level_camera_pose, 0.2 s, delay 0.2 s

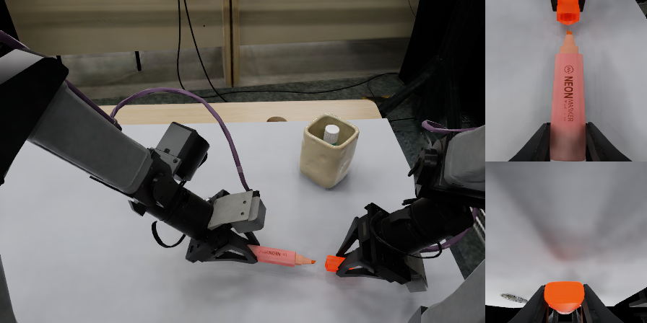R 154 541 326, -56 82 8, -15 0 -99, 22. L 12 540 349, 77 63 -13, -15 -2 -99, 23. Camera 578, 0 70 71, 100 0 0
R539635332444582508485500401022 L503635337577563487485498401023

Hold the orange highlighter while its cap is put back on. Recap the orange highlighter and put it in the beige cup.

R539635332444582508486500401000 L503635337577562487485499401000
